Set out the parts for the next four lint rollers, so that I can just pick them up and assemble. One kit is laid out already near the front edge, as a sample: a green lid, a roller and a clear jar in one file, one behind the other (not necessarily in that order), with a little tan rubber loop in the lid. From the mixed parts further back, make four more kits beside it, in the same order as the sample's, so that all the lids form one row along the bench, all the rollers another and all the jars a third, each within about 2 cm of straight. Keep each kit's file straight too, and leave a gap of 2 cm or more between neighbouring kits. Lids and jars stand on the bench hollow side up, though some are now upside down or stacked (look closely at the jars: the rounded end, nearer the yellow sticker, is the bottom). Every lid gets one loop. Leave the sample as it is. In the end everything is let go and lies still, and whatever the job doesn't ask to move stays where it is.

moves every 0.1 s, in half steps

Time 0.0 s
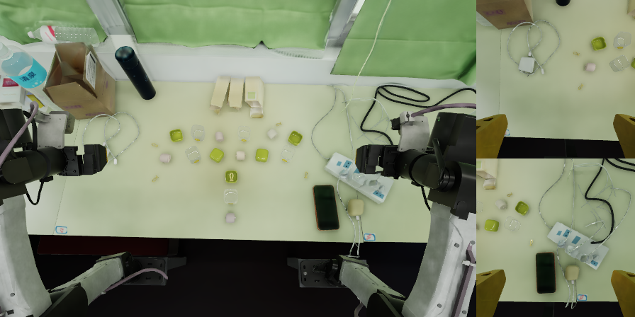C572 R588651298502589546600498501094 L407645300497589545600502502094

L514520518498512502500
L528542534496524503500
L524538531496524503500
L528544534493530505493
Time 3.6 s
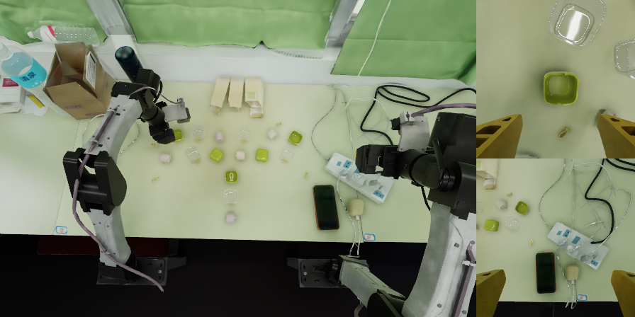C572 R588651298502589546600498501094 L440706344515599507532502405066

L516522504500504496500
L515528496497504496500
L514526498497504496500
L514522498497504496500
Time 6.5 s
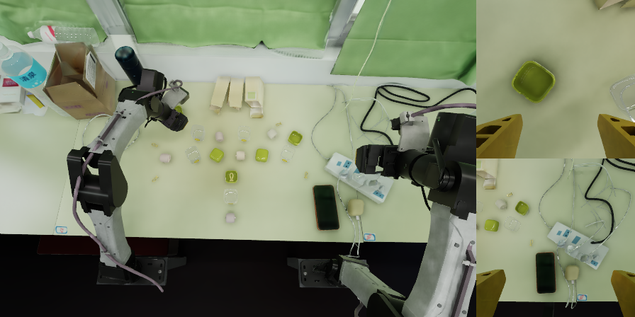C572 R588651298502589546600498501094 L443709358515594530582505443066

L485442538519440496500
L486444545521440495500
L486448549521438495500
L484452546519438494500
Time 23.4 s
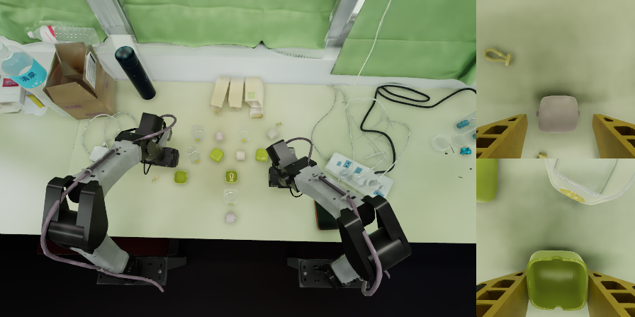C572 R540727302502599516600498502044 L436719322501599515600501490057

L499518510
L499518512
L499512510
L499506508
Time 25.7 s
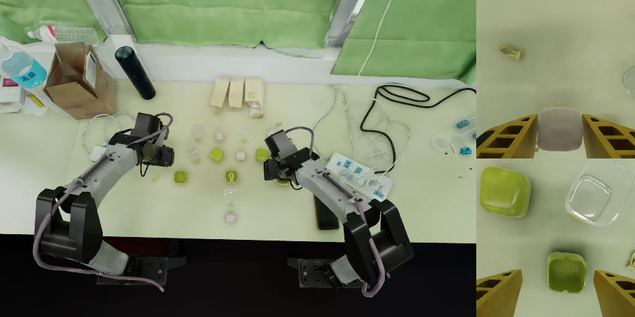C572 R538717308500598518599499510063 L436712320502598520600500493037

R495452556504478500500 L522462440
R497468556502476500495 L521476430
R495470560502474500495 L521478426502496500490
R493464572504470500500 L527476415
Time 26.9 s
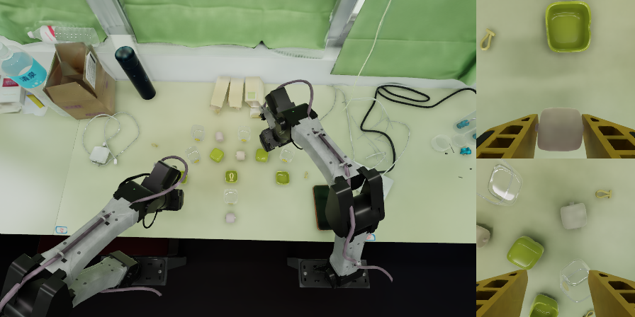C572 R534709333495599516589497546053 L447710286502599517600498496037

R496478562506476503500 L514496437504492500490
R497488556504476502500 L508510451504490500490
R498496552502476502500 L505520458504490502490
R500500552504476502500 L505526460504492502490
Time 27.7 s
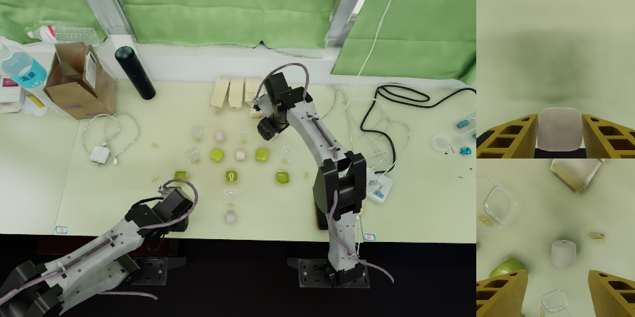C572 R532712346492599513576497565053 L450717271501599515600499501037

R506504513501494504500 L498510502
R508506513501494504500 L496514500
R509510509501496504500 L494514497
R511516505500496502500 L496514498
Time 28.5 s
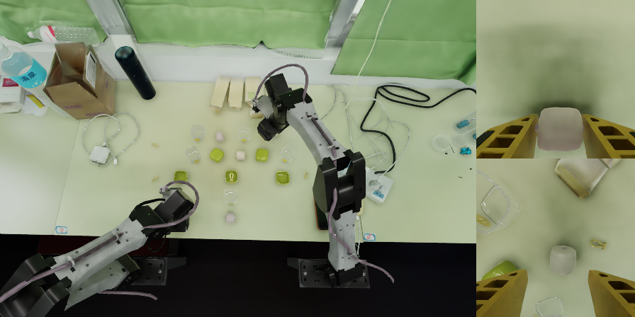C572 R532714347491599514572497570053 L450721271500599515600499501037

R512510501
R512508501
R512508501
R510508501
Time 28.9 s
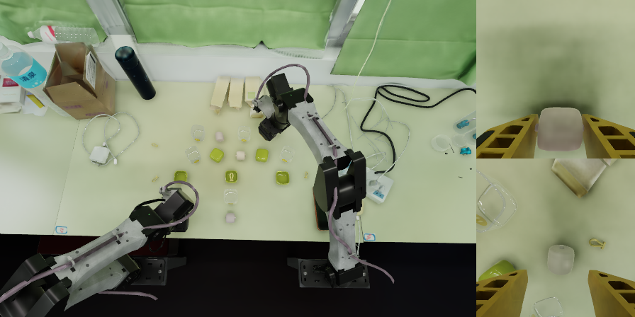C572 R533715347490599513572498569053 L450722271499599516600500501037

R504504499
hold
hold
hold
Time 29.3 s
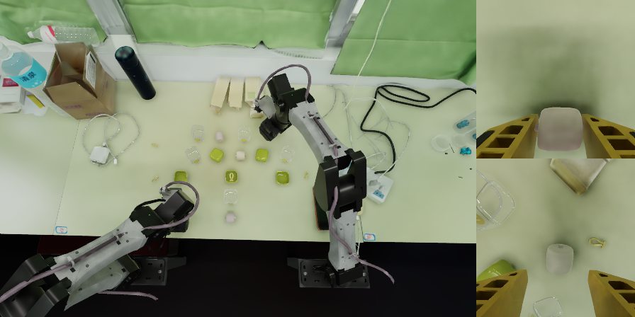C572 R534715347490599513572499569053 L450721271499599516600501501037

hold
hold
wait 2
R502518498498506498500
R502534496498512498500
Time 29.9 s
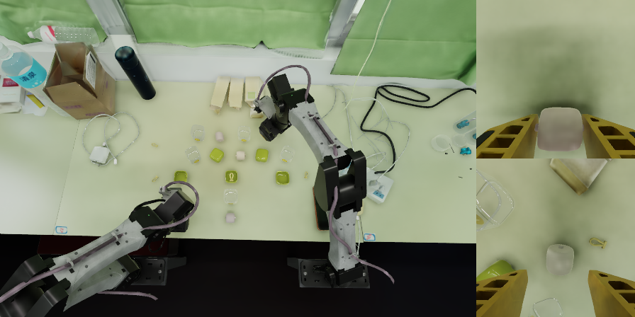C572 R534717347490599513573499569053 L450721271499599517600500501037

R503542494496514498500
R505540491494516497500
R504526497496514498500
R502520502500512498500
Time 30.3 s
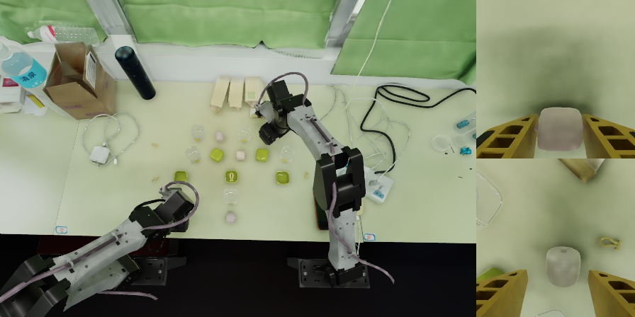C572 R534723346490599511576500565053 L450721271499599517600500501037

R501516506502508498500
R501518504502506496500
R501520504502506496500
R501520506502506496500
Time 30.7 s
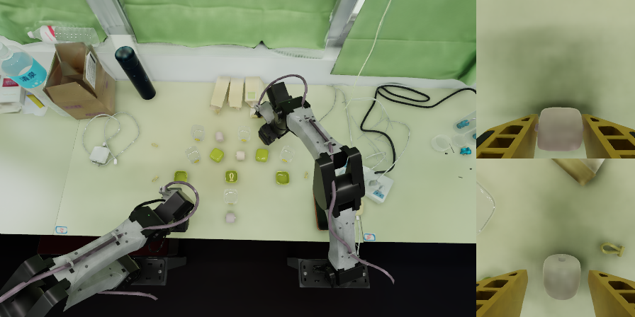C572 R534725346490599512577500564053 L450721271499599517600500501037

R501518506502506496500
R501512504
R502508502
R504504500
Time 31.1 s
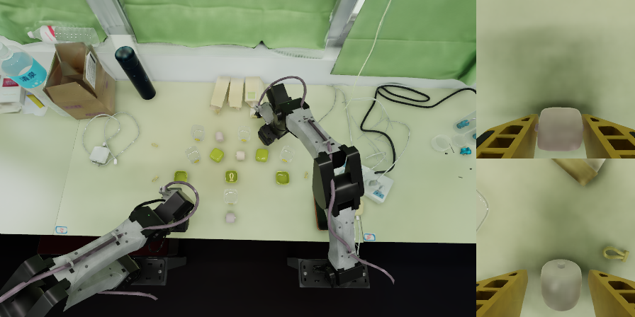C572 R533727347490599513577500563053 L450721271499599517600500501037

R504502502
hold
hold
hold
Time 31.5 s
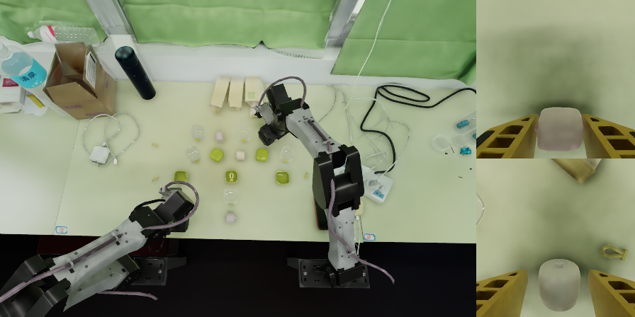C572 R534727347491599513578499562053 L450721271499599517600500501037

hold
hold
hold
hold
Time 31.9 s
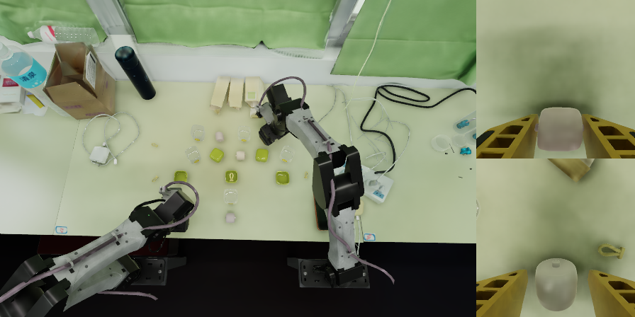C572 R535727347492599513579498562053 L450721271499599517600500501037

hold
R496498501500498502466 L500500500500500500521
R496498501500498502466 L500500500500500500521
R496498501500498502483 L500500500500500500514
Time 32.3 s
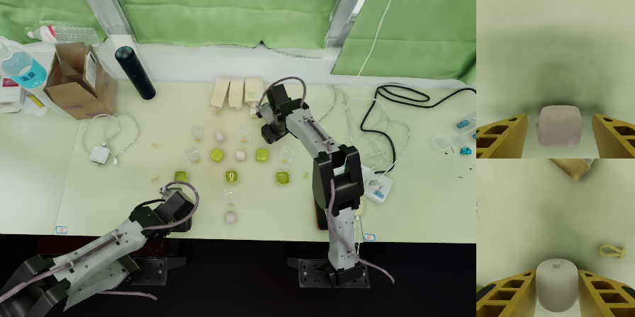C572 R535728347492599513579498561031 L450721271499599517600500501056

R498496502502498500488
R498496502502498500488
R498498502500498500488
R494448513510498503490 L514454514507500493500
R491400525517498506490 L529410528514500486500
R494390499515490506490 L539394543514504486500
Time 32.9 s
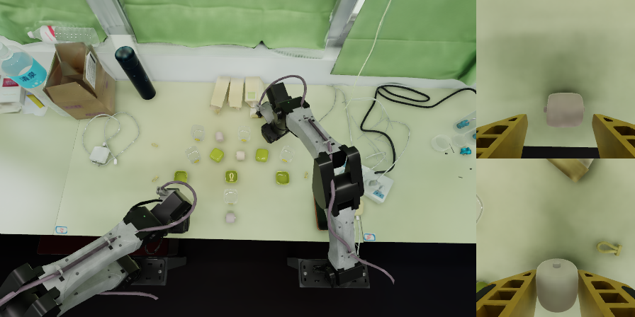C572 R535725347492599513579498562031 L450715271500598518600500500057

R498390471512482503490 L544402554509506489500
R503396442506476503490 L529424542500510498500
R501424446504478502490 L520454531498508500500
R500452436504476502490 L527468546496510500500
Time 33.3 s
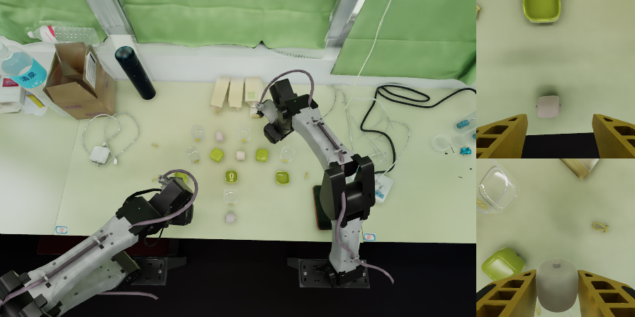C572 R535714342491599514573497568031 L454704276502598519600499495057

R502470420502472502490 L531474558492514503500
R501472409502468502490 L538474569490518503500
R499466411505464505490 L545478576490520501500
R499466411507464507490 L548484581492522499500
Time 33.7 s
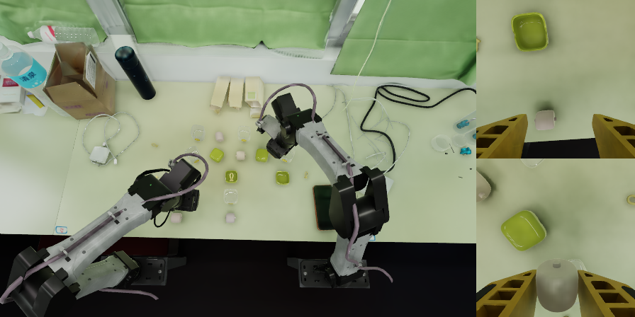C572 R537714330491599511564497577031 L458701285499599515599503489057

R499472411507464507490 L548490581492520497500
R499478409505464505490 L548492583492520497500
R499482407505462505490 L550492585492522497500
R499484409505464505490 L548494583492522497500
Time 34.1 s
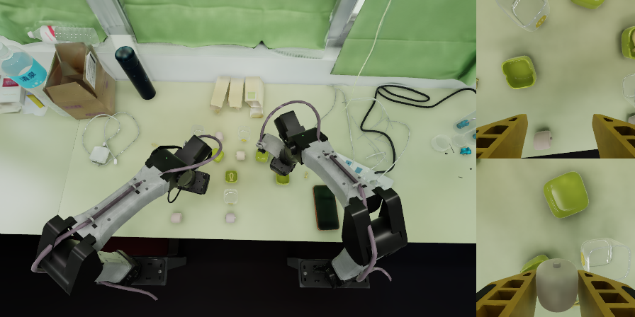C572 R538713315489599509549497587031 L466700298499599510597504477057

R501484409505464507490 L548496583492520497505
R501484409505464507490 L548498585492520497505
R501486409503464506490 L546498584494520497500
R499490409503464506490 L546502584494520497500
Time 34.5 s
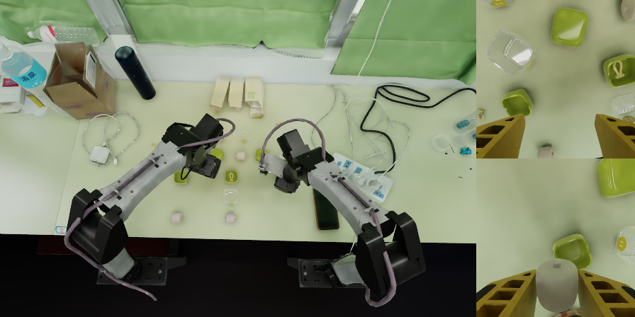C572 R539713301487599507533497594031 L473699310498600507594504467061

R499494407503464506490 L546504584492520497500
R501494409503466506490 L544510584493518495500
R501500411503466506490 L539522575493518495500
R501506409503466506490 L533532563492516497500
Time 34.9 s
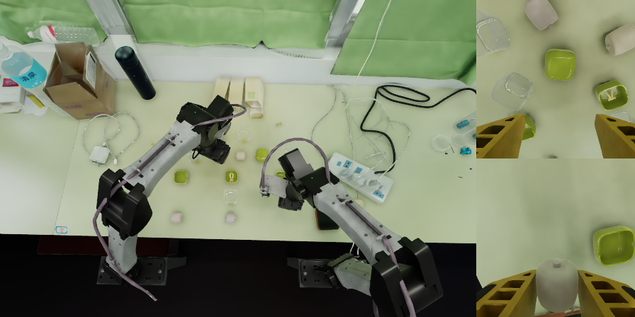C572 R539714288486599505517497599031 L479700322498600503590503457061

R503512410501466504490 L528538554492514497500
R501522428501472504490 L516544536492512497500
R501530446501478506490 L505544521492508497500
R501534458500482504490 L501540510492504497500
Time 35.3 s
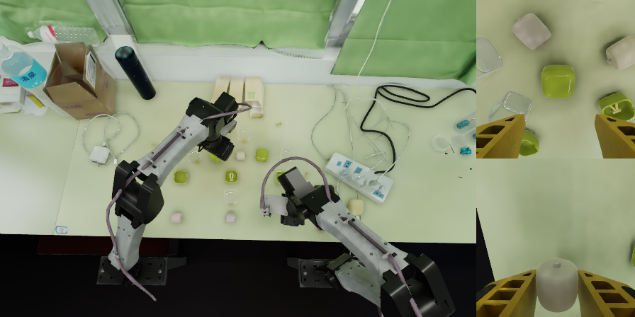C572 R540718279485599504503497600031 L481705325496600500587503451061

R503528462498486504490 L501538508494502497500
R499514472499490506490 L501536508
R499514480499494506490 L499536506494500499500
R498514484499496506490 L498532504492498499500
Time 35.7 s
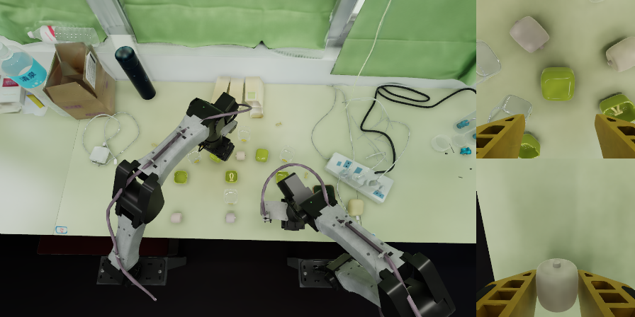C572 R540722277485599503500497600031 L481706326497600500586503450061

R500516484498496504490 L497532506494498499500
R500518482496496501490 L497530506494498499500
R500520482496496501490 L497528506494498499500
R502522482494496501490 L498524504494498499500
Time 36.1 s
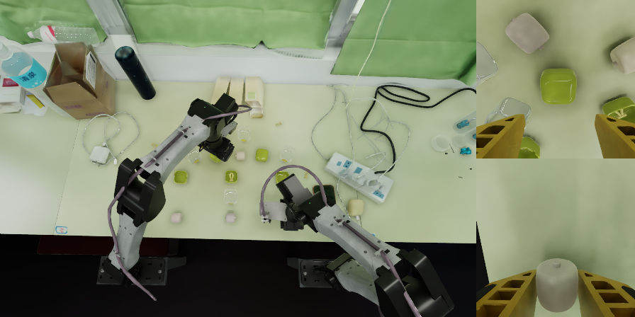C572 R539724277485599503499496600031 L481708326496600499586503450061

R504520482494498501490 L500514504
R504514482 L503502504
R504508482 L504496502
R502506484 L504496502
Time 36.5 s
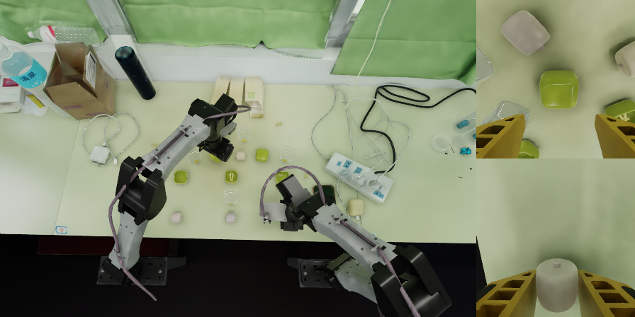C572 R540726276485599502499498600031 L481711326497600496587501450061

R502506486 L502496502
R502506486 L501496504
R502504484 L501496504
R501502488 L502496502
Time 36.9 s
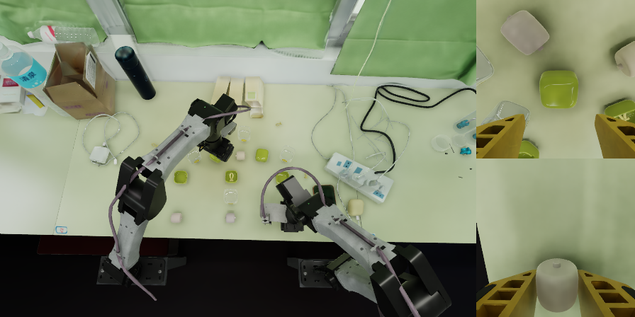C572 R540727275485599501499499600031 L481711326497600496587501450061

R499500494 L501496504
L502496502
R500496500 L502496502
R500496502
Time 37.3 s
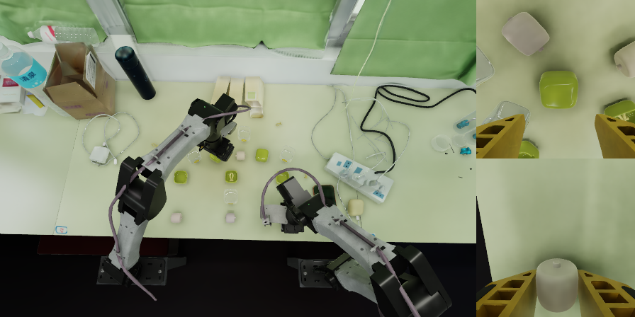C572 R540727274484599500498500600031 L481710326497600497587501450061

R500496502
hold
hold
hold
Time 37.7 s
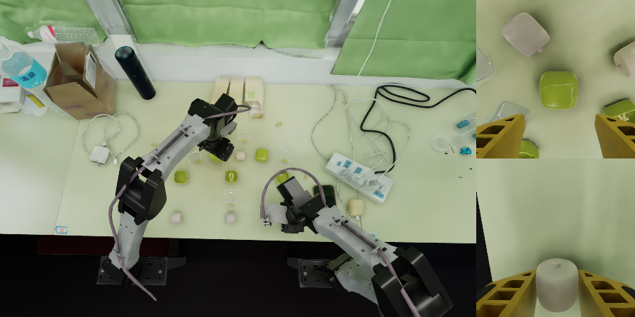C572 R540726274484599500498499600031 L481710326497600497587501450061

R500500500500500500522 L498528498
R500500500500500500522 L497558496498500502500
R493472511506500503515 L492572487494500503500
R487448523511500507500 L488570482491500505500
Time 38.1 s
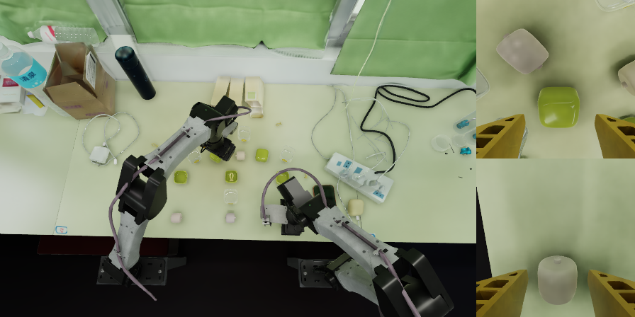C572 R540725274484599501498499600052 L482716328499600500587501450061

R480432534515500510500 L492562487493500505500
R480426534515500508500 L490544485493500505500
R485430524509500505500 L488530482491500505500
R490440515 L488522480491500505500
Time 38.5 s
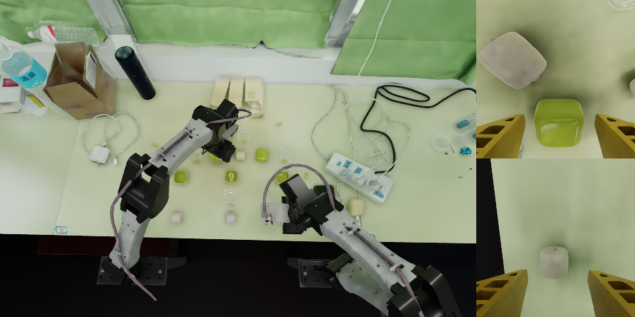C572 R539716275482598504498496600052 L482719329499600501587501450061

R492448515504500502500 L488522482493500505500
R490460517 L488522482493500505500
R490466515504500502500 L488522482493500505500
R493468509502500500500 L492516487494500503500
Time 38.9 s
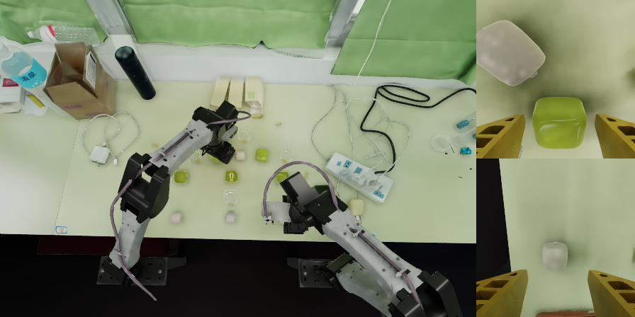C572 R539713275482598503498496600052 L482721328498600499587501450061

R495466509 L495510491
R495464511502500500500 L497506496
R495464509 L497504496
R495466509502500500500
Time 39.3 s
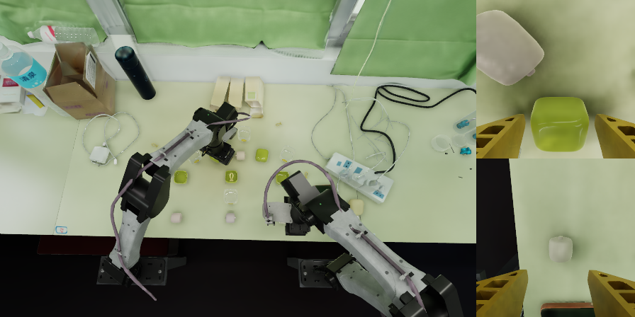C572 R540710273485599500498500600052 L481722327497600498587501450061

R493470511
R490476517
R490480517
R490482515
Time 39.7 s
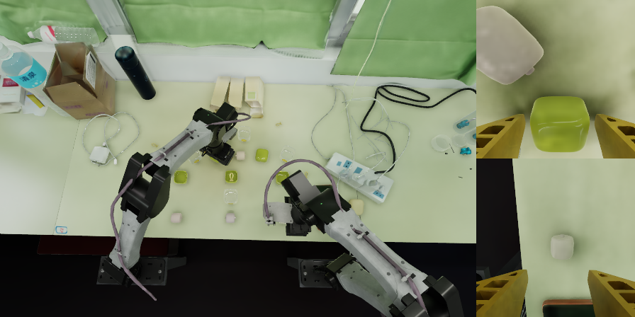C572 R541709273485599499498500600052 L481722326497600497587501450061

R490482515
R490482515
R493486511
R497494506
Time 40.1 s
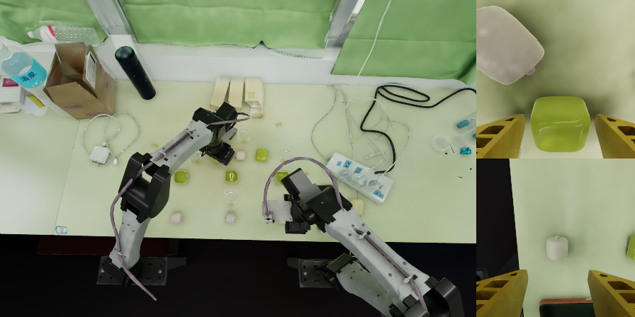C572 R540707274484599501498498600052 L481722327497600497587501450061

hold
hold
hold
L502498500500500500469
